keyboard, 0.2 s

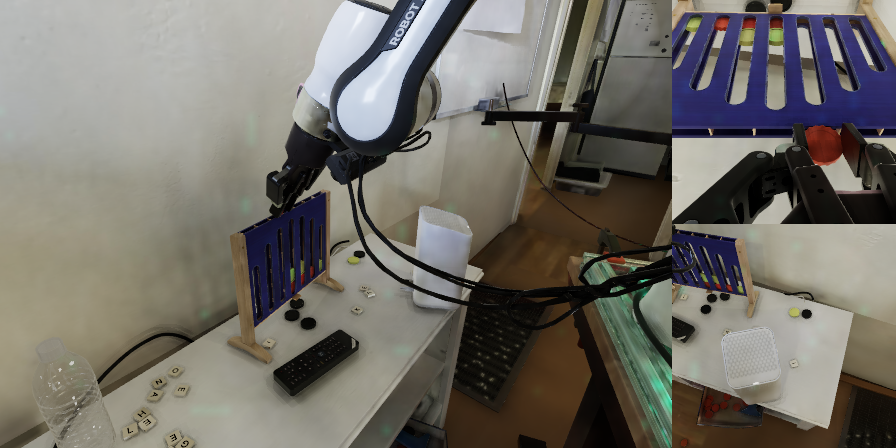R -95 248 615, -42 87 24, -50 0 -87, 31. Camera 515, 0 42 91, 100 0 0

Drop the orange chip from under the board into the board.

> x31
